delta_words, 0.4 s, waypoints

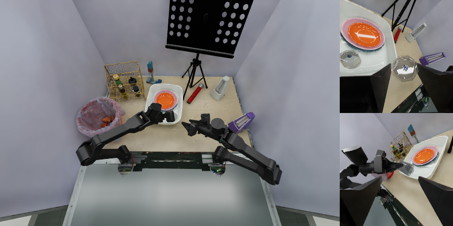R 100 689 318, -78 31 54, 59 65 48, 82. L -10 747 395, 60 60 53, 79 -57 -25, 48. Camera 950, 0 88 48, 100 0 0

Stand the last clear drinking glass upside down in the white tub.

R right 22 up 2 away 18 tipaway 13 ccw 5 tipright 26 L right 10 down 25 away 53 tipaway 1 cw 10 tipleft 28 close 43
